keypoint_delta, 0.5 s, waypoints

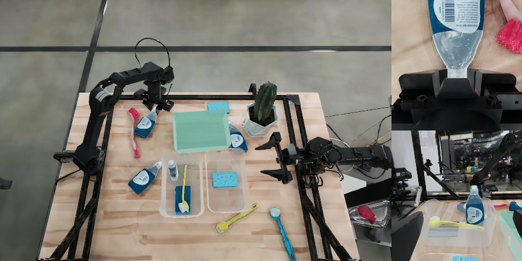R 229 833 273, -99 -3 -11, -11 4 99, 80. L -202 1030 583, -11 96 -25, -91 0 41, 26. Camera 1043, 0 91 42, 100 0 0

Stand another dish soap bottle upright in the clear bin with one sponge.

R500500500 L488387450574497615526499635
